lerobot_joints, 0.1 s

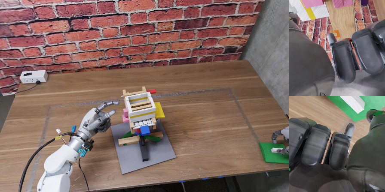R joints -106 -58 43 -86 -29 38 17, 344 -563 71, 0 3 -100, -98 20 1, 28, tips -57 -146 230, -54 -181 230, -26 -147 133, -5 -150 127, 11 -158 120. L joints 65 21 -1 -102 -35 6 -31, 512 106 251, -8 -97 24, 88 -19 -44, 58, tips -80 135 218, -79 204 218, -34 149 119, -14 153 120, 4 157 115. Camera 41 66 873, 64 -10 -76, -15 -99 0
{"right_j1.pos": -105.8, "right_j2.pos": -58.1, "right_j3.pos": 42.5, "right_j4.pos": -85.9, "right_j5.pos": -29.3, "right_j6.pos": 38.0, "right_j7.pos": 17.0, "right_grip.pos": 30, "right_thumb_x.pos": -57.4, "right_thumb_y.pos": -146.3, "right_thumb_z.pos": 230.2, "right_index_x.pos": -54.1, "right_index_y.pos": -181.5, "right_index_z.pos": 230.1, "right_middle_x.pos": -26.2, "right_middle_y.pos": -147.2, "right_middle_z.pos": 132.5, "right_ring_x.pos": -5.1, "right_ring_y.pos": -150.0, "right_ring_z.pos": 127.0, "right_little_x.pos": 11.4, "right_little_y.pos": -158.2, "right_little_z.pos": 120.4, "left_j1.pos": 64.9, "left_j2.pos": 20.5, "left_j3.pos": -0.5, "left_j4.pos": -102.3, "left_j5.pos": -34.5, "left_j6.pos": 5.7, "left_j7.pos": -31.3, "left_grip.pos": 62, "left_thumb_x.pos": -79.9, "left_thumb_y.pos": 134.8, "left_thumb_z.pos": 218.2, "left_index_x.pos": -79.4, "left_index_y.pos": 204.2, "left_index_z.pos": 218.3, "left_middle_x.pos": -33.8, "left_middle_y.pos": 149.3, "left_middle_z.pos": 119.4, "left_ring_x.pos": -14.3, "left_ring_y.pos": 153.1, "left_ring_z.pos": 119.5, "left_little_x.pos": 3.8, "left_little_y.pos": 157.1, "left_little_z.pos": 114.7}

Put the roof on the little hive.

{"right_j1.pos": -106.8, "right_j2.pos": -57.4, "right_j3.pos": 43.8, "right_j4.pos": -86.1, "right_j5.pos": -30.6, "right_j6.pos": 38.6, "right_j7.pos": 16.4, "right_grip.pos": 33, "right_thumb_x.pos": -57.3, "right_thumb_y.pos": -146.5, "right_thumb_z.pos": 230.2, "right_index_x.pos": -54.0, "right_index_y.pos": -181.1, "right_index_z.pos": 230.0, "right_middle_x.pos": -26.2, "right_middle_y.pos": -147.2, "right_middle_z.pos": 132.4, "right_ring_x.pos": -5.1, "right_ring_y.pos": -149.9, "right_ring_z.pos": 127.1, "right_little_x.pos": 11.4, "right_little_y.pos": -158.2, "right_little_z.pos": 120.4, "left_j1.pos": 64.9, "left_j2.pos": 20.5, "left_j3.pos": -0.5, "left_j4.pos": -102.3, "left_j5.pos": -34.5, "left_j6.pos": 5.7, "left_j7.pos": -31.3, "left_grip.pos": 64, "left_thumb_x.pos": -79.9, "left_thumb_y.pos": 135.5, "left_thumb_z.pos": 218.2, "left_index_x.pos": -79.1, "left_index_y.pos": 203.4, "left_index_z.pos": 218.4, "left_middle_x.pos": -33.8, "left_middle_y.pos": 149.2, "left_middle_z.pos": 119.5, "left_ring_x.pos": -14.3, "left_ring_y.pos": 153.1, "left_ring_z.pos": 119.5, "left_little_x.pos": 3.8, "left_little_y.pos": 157.2, "left_little_z.pos": 114.6}
